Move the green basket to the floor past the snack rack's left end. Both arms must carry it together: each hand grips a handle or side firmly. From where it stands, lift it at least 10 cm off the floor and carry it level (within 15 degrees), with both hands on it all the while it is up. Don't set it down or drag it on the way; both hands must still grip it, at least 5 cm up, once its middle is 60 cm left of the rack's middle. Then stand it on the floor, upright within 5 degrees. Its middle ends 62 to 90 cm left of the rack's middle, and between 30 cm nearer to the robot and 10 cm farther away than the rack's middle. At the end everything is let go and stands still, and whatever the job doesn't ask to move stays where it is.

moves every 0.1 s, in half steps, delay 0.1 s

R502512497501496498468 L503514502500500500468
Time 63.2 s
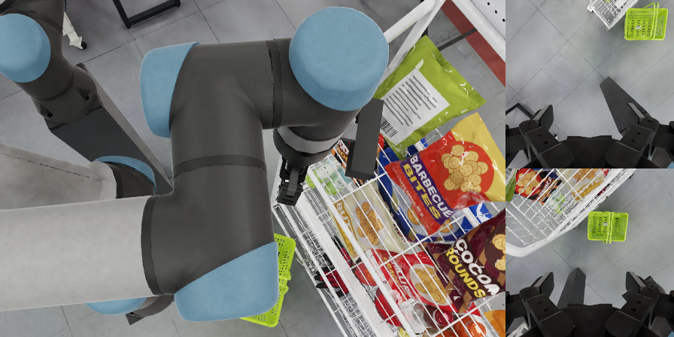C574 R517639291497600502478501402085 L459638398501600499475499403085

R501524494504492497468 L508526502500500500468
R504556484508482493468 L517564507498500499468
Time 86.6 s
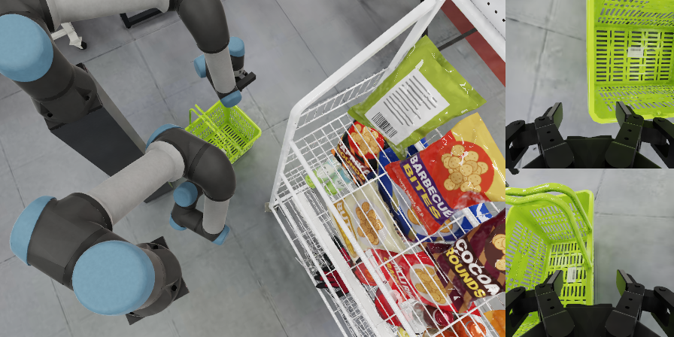C574 R470871360535574557568522430064 L481872443495599486428487432063

done
